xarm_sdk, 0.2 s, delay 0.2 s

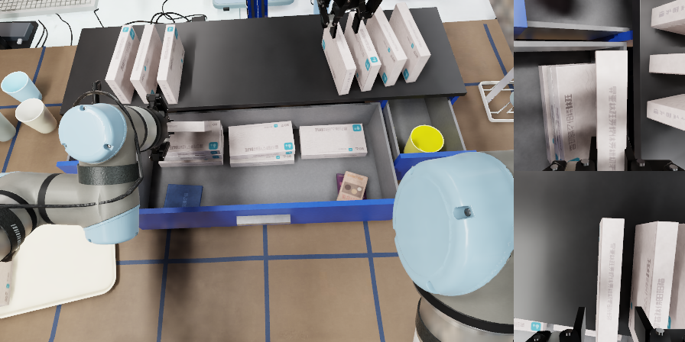R 744 -194 276, 1 -2 -100, 19 -98 2, 45. L 573 199 193, 55 -2 -83, 83 -4 55, 22. Camera 177 -20 808, 41 4 -91, -2 -100 -5
right.set_servo_cartesian([744.3, -194.4, 275.6, 178.9, -0.1, 11.0])
right.set_gripper_position(437)
left.set_servo_cartesian([573.1, 198.6, 192.8, 146.6, -0.3, 87.6])
left.set_gripper_position(208)

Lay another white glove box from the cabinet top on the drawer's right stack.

right.set_servo_cartesian([746.9, -194.6, 273.1, 179.5, 0.3, 10.0])
right.set_gripper_position(435)
left.set_servo_cartesian([577.4, 192.6, 187.2, 146.1, -0.3, 88.6])
left.set_gripper_position(98)
